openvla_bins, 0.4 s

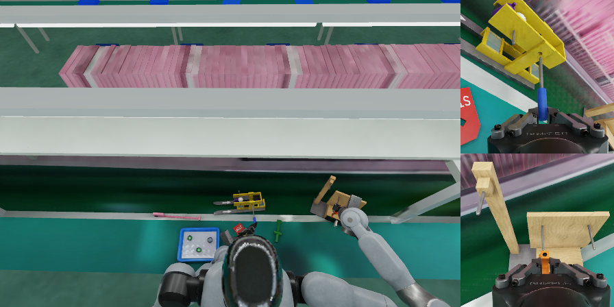R 552 272 1205, 26 5 96, 90 35 -26, 12. L 135 382 1294, 54 -28 80, 64 -48 -60, 14. Camera 1383, -2 -57 -82

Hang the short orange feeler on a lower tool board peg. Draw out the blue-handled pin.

135 117 139 127 127 128 0 128 128 128 128 128 128 0
